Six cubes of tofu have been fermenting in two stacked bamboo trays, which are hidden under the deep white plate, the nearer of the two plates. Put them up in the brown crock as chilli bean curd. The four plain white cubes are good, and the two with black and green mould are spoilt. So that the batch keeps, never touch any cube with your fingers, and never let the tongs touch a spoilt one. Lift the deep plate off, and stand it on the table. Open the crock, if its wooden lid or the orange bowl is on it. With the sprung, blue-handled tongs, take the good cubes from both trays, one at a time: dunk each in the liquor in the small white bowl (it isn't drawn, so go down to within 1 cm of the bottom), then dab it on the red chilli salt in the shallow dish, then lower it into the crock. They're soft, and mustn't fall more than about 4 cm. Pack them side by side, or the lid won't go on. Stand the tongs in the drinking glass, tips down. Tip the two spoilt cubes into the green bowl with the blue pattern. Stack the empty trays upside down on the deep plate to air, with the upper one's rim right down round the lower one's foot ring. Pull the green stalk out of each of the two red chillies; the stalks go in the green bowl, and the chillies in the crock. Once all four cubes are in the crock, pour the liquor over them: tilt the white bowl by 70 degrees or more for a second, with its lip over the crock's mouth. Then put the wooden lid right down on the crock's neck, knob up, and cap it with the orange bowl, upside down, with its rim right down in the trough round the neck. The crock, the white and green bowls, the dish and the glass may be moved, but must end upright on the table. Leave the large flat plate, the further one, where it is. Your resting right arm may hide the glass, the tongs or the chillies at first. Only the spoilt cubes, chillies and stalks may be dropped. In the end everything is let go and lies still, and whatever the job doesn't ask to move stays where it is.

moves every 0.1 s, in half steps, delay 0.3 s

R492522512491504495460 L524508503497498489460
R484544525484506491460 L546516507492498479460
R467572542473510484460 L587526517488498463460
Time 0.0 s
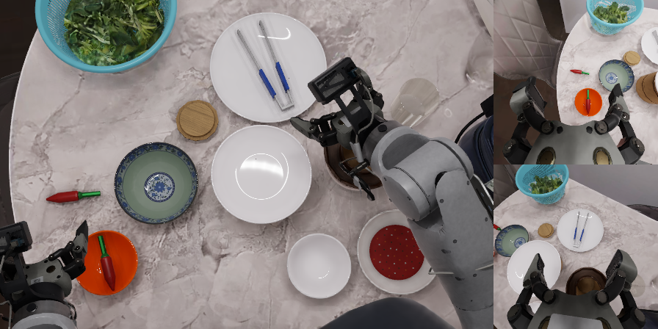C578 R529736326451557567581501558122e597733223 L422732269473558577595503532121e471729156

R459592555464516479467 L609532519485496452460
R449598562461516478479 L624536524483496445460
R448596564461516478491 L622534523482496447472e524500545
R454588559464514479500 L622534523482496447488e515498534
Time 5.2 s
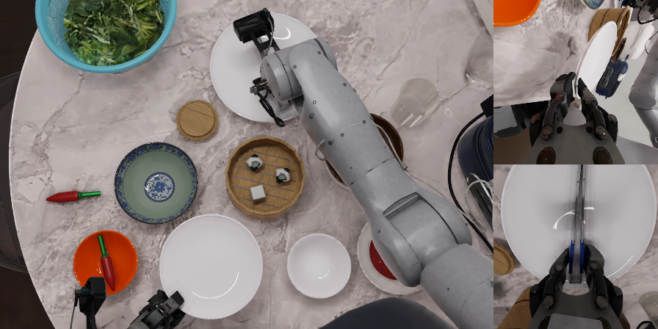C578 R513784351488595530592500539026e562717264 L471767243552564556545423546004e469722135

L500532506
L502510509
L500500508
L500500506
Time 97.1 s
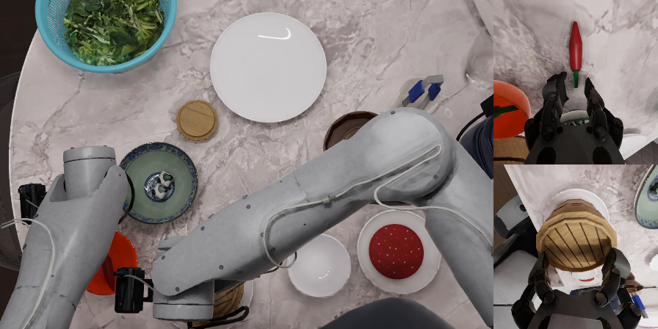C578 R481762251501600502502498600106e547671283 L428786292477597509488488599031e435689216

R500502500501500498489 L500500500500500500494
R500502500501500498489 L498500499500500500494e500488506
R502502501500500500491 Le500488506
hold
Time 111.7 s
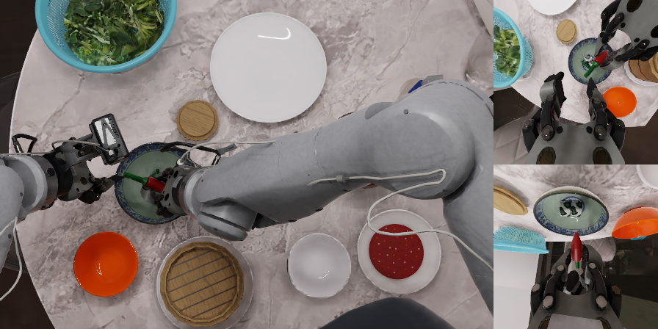C578 R462760295444579524468506406020e549649283 L447745299545583533535518408040e419653209

R506494514508492502490 L527488508506536523500
R504498507 L519492506504524514500e529470523
R499498502 L508498500500512506500e521478514
R499496502
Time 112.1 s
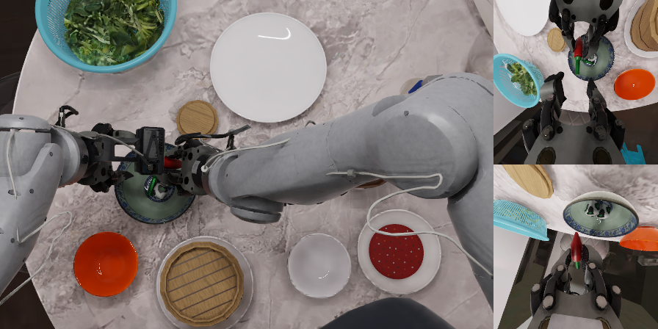C578 R466758303438573529484524404020e550646283 L453742301536591523497525403040e426649216

R499496502
R499496504
R497496503
R498498501
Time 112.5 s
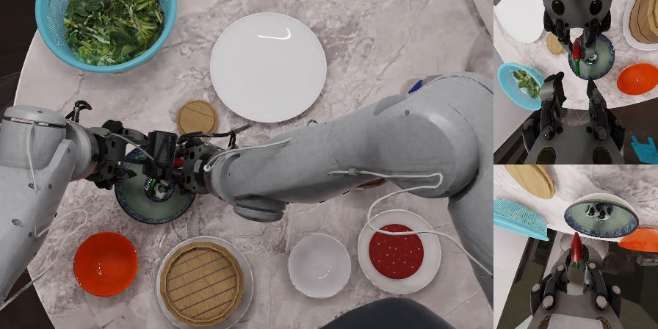C578 R467759303438573529485525404020e550646283 L456741301532592520485526405040e429645219

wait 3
L509522505503494503500
L517544507507490506500
L525552499503494503500
L523544500
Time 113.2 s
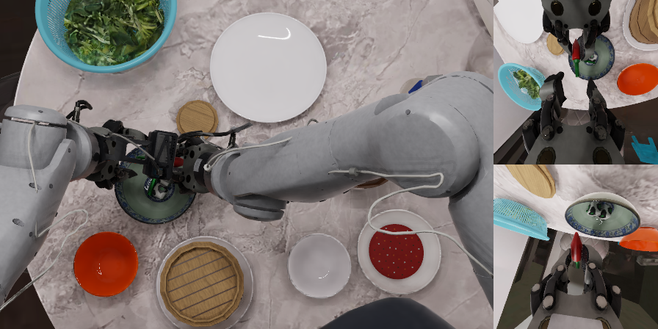C578 R467758304438573529485525404020e550646283 L456742302531593521486527405040e430645219

L512524503501500498460
L506508502501500498460
L502502501501500498473
L502500501500500500492
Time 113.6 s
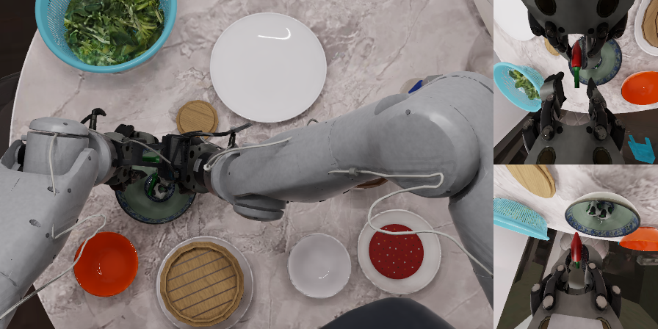C578 R466758304437573529485525404020e550646283 L459750303528593525489529405034e430649221

L502500501500500500492
L500500500500500500492
hold
L502502501
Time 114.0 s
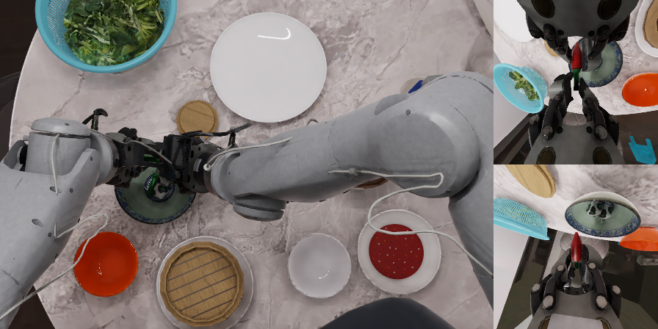C578 R466758304437573529485525404019e550646283 L459750303529593525489529405009e430649221

L502500501
L500500500
L492494498
L486488498
L472478496498498499492
R503502503 L464472496
R527502506495512496490 L476498495499488498492
R548500506487524494490 L495528494497482495492
R581492507475546493490 L512550487495480490492
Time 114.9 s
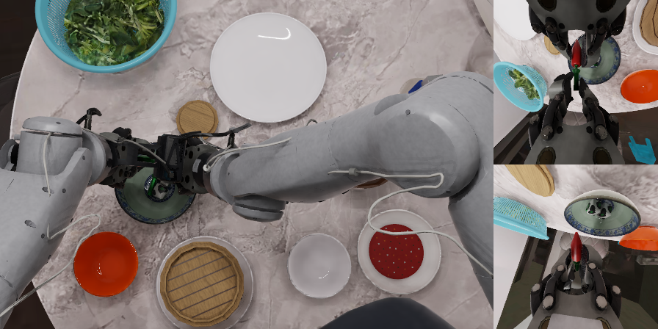C578 R466758303437572529485525404019e551646284 L456748302529593524489528405009e430649220

R605482512469562493490 L514554487495478490492e501524504
R615480513465566492490 L514554487494476492492e503526505
R615480513465566492490 L515556486493478494492
R617482513465566492490 L518558487494480492492
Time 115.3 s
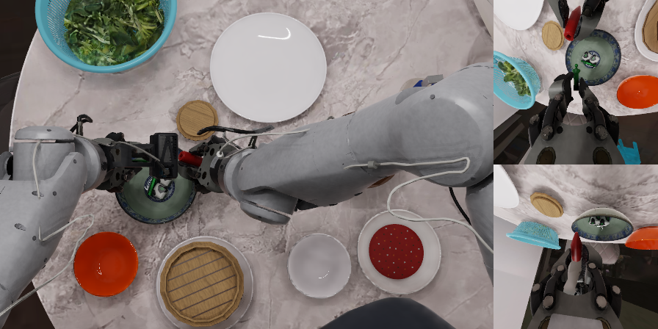C578 R479758305449579533463515408019e557643286 L455753301530592526502527404009e428651219

R619486514465564492490 L518556489494480492492
R622490517467564492490 L515550490496480493492
R624494519469564493490 L515544492496482493492
R626498518467564490490 L510530493495488494492
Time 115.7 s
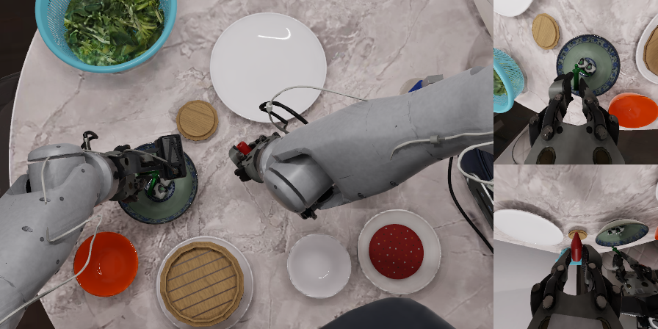C578 R504756306471591530425499434019e575639290 L458764299530591528519523404009e428657220

R628500519467564490490 L506520495499492498492
R627498522469566491490 L502508501
R629500523469566491490 L502504499
R597512518476550495490
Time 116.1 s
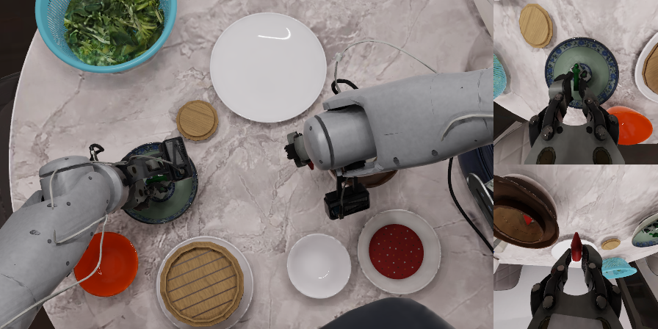C578 R529756308490598516404494474019e592639290 L460771298531591529530519407009e429663220

R566526515484534497490e507498496
R532528505492516498490e478490504
R515522506
R499512502
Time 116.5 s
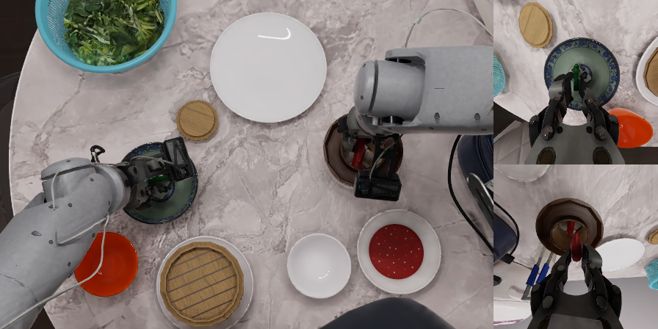C578 R551758311498600499401498514019e605640288 L460772298531590529531520407009e429663220

R501506498
R500502500
hold
hold
